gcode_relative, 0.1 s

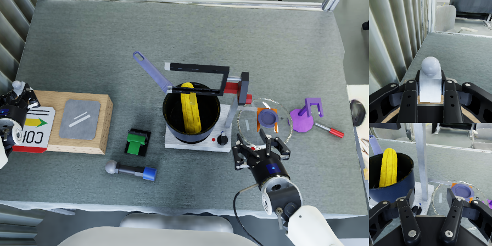R 392 -202 201, 86 21 -46, 24 -97 0, 61. L 539 479 136, 89 18 -42, 20 -98 1, 31. Camera 122 -36 988, 36 1 -93, 4 -100 0

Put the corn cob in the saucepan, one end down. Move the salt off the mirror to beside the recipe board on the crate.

T1 G91 G1 X0.0 Y0.0 Z0.0 A0.0 B0.0 C0.0 S62.2
T2 G91 G1 X-0.1 Y-0.1 Z-3.8 A0.0 B0.0 C0.0 S0.0
